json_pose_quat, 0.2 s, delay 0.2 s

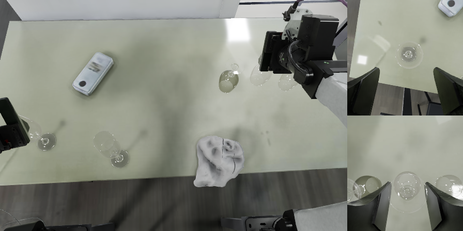R 454 -311 136, 77 0 -64, -2 -100 -3, 53. L 247 355 197, 72 16 -67, 19 -98 -2, 86. Camera 58 -5 718, 37 -3 -93, -4 -100 2
{"right": {"position": [0.454, -0.311, 0.136], "rotation": [0.009, -0.905, 0.018, -0.425], "gripper": 0.053}, "left": {"position": [0.247, 0.355, 0.197], "rotation": [0.049, -0.910, -0.086, -0.403], "gripper": 0.086}}

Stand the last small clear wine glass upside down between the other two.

{"right": {"position": [0.444, -0.309, 0.134], "rotation": [0.000, -0.911, -0.001, -0.412], "gripper": 0.012}, "left": {"position": [0.249, 0.352, 0.191], "rotation": [0.034, -0.910, -0.077, -0.406], "gripper": 0.087}}
